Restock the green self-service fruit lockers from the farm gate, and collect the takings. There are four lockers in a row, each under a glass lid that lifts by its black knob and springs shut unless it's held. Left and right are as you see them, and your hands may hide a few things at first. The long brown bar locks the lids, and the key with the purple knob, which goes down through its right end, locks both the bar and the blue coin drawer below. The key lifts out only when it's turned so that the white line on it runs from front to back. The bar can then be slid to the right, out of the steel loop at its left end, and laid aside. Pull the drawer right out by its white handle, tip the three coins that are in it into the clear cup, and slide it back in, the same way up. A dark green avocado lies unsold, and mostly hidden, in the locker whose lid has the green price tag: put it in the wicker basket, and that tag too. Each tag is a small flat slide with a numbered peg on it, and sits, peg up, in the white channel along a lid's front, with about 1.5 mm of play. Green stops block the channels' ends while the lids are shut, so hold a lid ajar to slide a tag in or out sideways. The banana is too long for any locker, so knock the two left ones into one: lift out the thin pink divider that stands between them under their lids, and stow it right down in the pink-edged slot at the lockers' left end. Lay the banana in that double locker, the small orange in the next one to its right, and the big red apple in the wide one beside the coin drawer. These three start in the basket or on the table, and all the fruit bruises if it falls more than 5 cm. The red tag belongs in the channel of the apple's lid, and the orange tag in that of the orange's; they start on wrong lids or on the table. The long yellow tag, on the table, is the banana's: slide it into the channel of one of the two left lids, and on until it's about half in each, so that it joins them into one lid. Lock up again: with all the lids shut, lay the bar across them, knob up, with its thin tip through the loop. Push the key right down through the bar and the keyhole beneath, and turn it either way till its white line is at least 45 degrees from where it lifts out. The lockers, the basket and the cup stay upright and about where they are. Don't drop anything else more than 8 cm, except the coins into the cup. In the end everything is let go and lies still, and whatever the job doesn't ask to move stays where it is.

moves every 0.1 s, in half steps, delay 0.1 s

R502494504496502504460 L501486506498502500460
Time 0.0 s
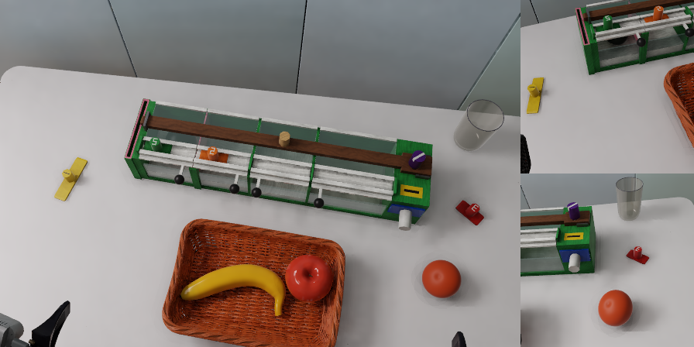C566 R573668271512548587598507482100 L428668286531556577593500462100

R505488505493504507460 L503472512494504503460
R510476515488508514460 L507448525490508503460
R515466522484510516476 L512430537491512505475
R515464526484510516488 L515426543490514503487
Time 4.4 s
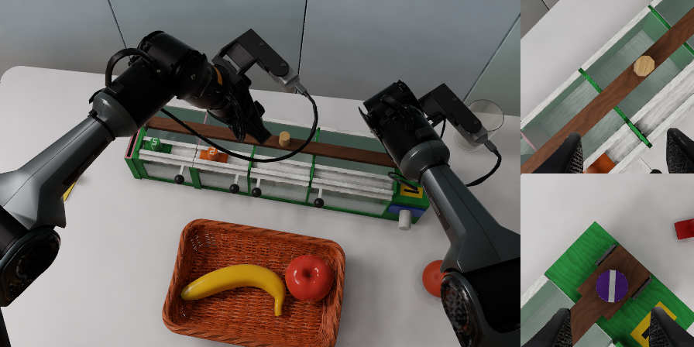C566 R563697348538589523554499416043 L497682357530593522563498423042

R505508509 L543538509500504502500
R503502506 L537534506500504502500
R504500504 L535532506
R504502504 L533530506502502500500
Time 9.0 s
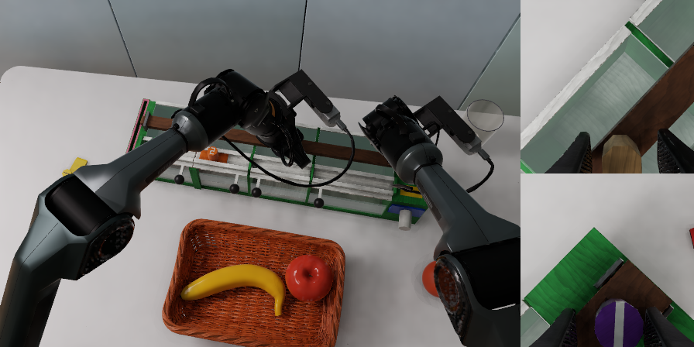C566 R566708351540589524555498417038 L512708360528594519559499419032

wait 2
R502498498
R506498497
R508498497
R508496497500500498500
R506494497
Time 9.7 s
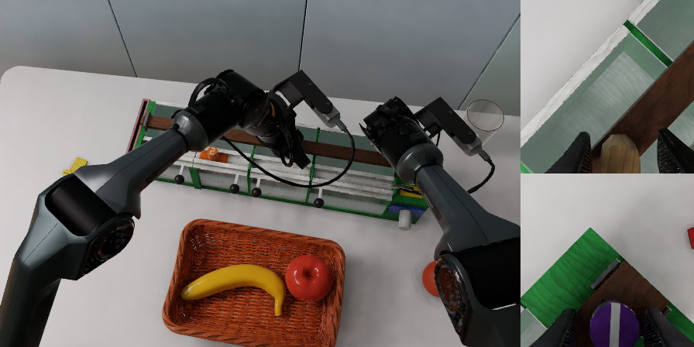C566 R567709351540589524555498416038 L512708360528594519559499419032

R504494498
R504496498
R502494498
R502494498
R502496498
R502496498
R502496498
R502496498
R502496498
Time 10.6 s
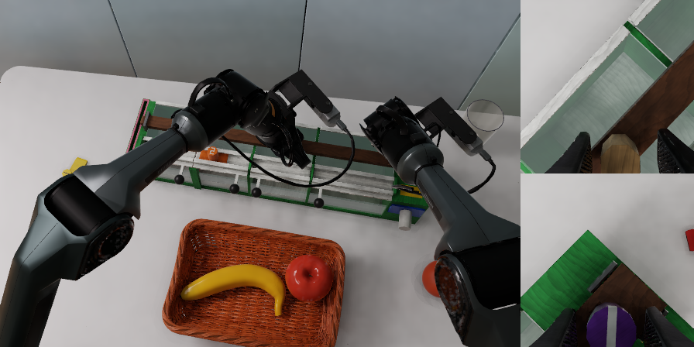C566 R567709350540588524555497416038 L512708360529594519559499419032

hold
hold
hold
hold
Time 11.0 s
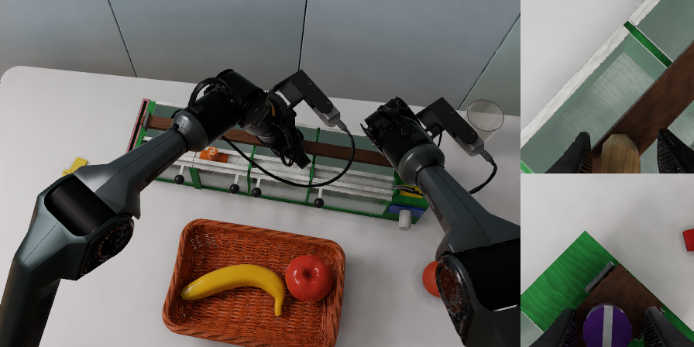C566 R567708350540588524555497416038 L512708360529594519559499419032

hold
R500500502500500500473 L500502500500502500475
R498500502500500500473 L500502500500502500475
R498500500500500500486 L500500502500500500487
R502502498500502500490 L504500498500500500491
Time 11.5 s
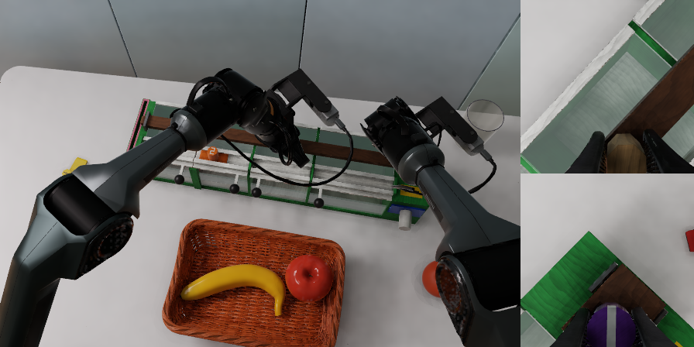C566 R567708351540588524555498416022 L511708361529594520559499419018

R502502498500502500490 L504500498500500500491
R502502498500500500490 L504502498500502500491
R500502500500494500490 L504500498
R500502500498490500490
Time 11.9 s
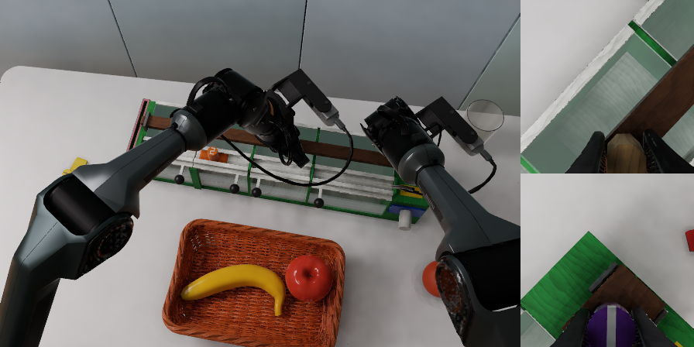C566 R567708351540588524555498416022 L511708361529594520559499419018

R498502504498476498490
R497502506498464498490
R495502509498452498490
R493502509500448500490
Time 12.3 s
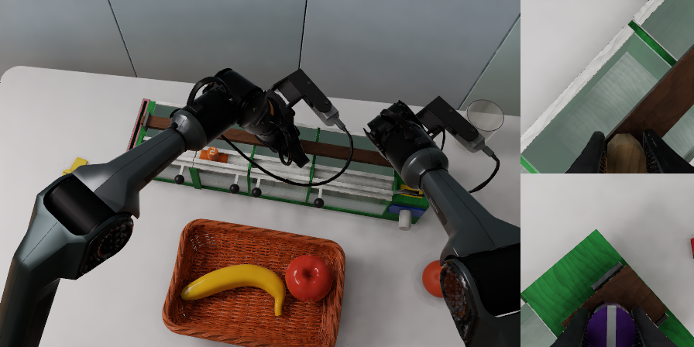C566 R567708351537588528564497423022 L511708361529594520558499419018

R491504509500446500490
R491504509500446502490
R491504509500444502490
R491504507500444502490
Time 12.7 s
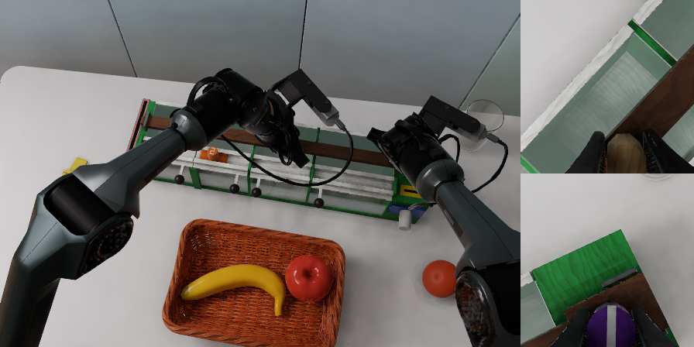C566 R567708351527589537585496448022 L511708361528594519558499419018

R489504507502446502490
R487504508502446502490
R487504508502452502490
R487502508502456502490
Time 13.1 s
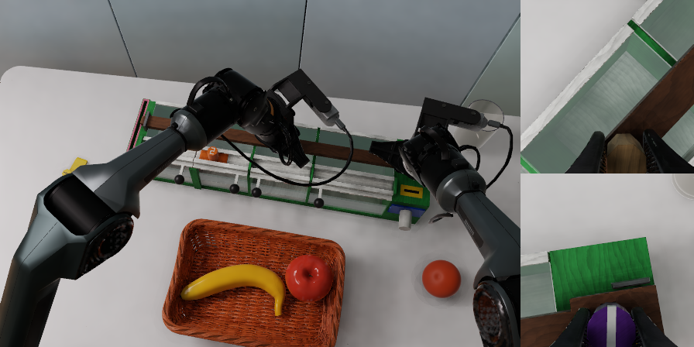C566 R567708351516589542596495473022 L511708361528594519558499419018

R489500509502470502490
R489498509502480504490
R489492511502490504490
R489488513504494504490
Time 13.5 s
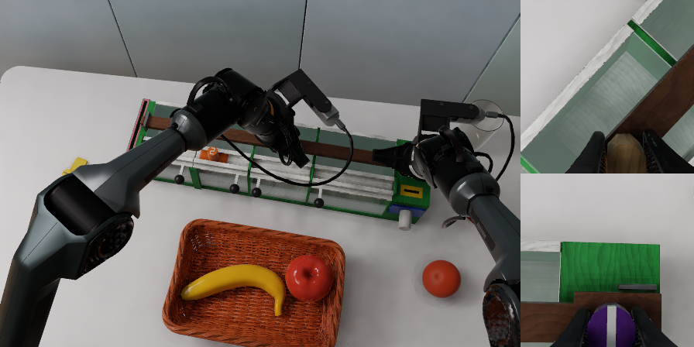C566 R567708351511590543599495485022 L511708361528594519558499419018

R489482511504496504490
R491476511504498504490
R491474511504498504490
R491470511506498503490
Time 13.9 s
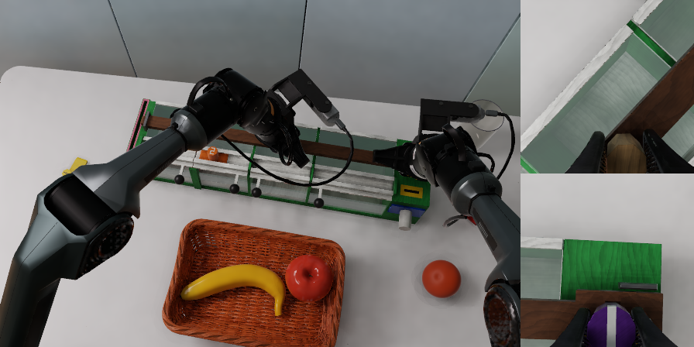C566 R567708351510590542599496487022 L511708361529594519558499419018

R491466511506498503490
R491464511506500503490
R491460511506500503490
R491458511508498503490
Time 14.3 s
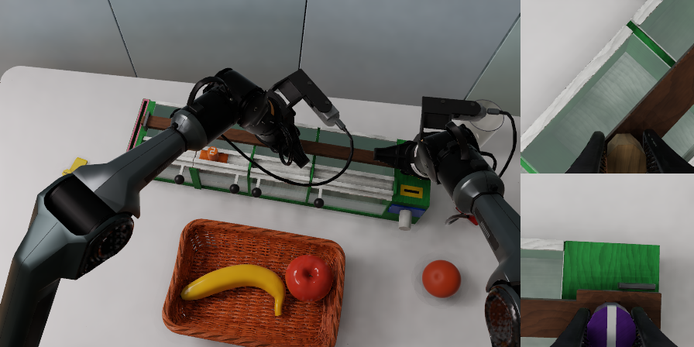C566 R567706351509590542599496486022 L512708361529594519558499419018

R491462509506498501490
R491462509506498501490
R489460509506498501490
R489462509506498501490
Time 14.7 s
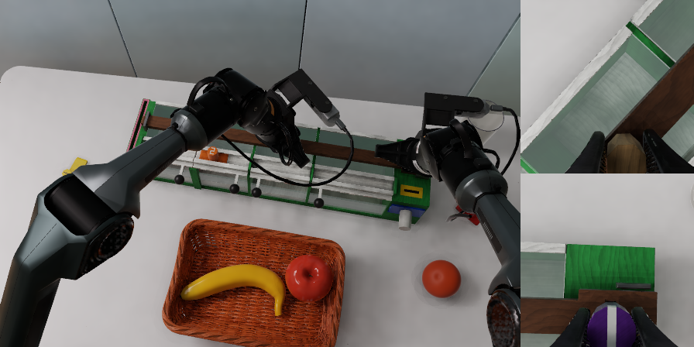C566 R567703351509590542599496486022 L512708361529594520558499419018

R489464509506496501490
R489466509506496501490
R487476510506496503490
R487484510506498503490
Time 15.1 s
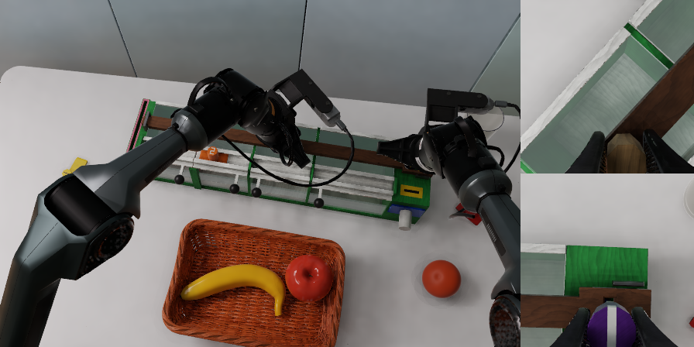C566 R567700351510590542599495486022 L512707360529594520558499418018

R487486510506498503490
R487486512506498503490
R487488512506498503490
R487488510504498504490
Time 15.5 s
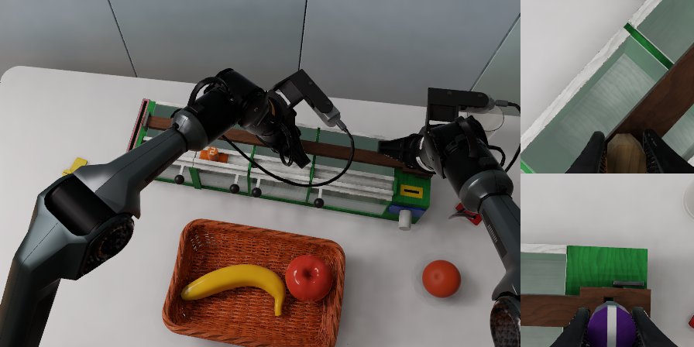C566 R567700351510590542599496486022 L512707360529594520558499418018

R489490509
R491492509
R493494507
R493496505
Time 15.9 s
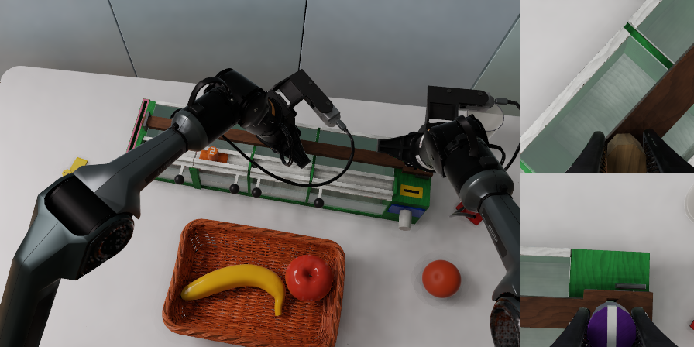C566 R566699351509590543599496487022 L512707360529594520558499418018

R495498505
R495498505
R495498505
R496498502
hold
